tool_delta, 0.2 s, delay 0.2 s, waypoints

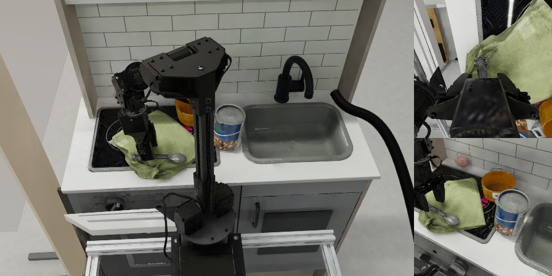R -117 644 563, 16 97 -18, 1 18 98, 40. Camera 697, 0 74 68, 100 0 0

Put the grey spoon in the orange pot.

R501502510498502501499
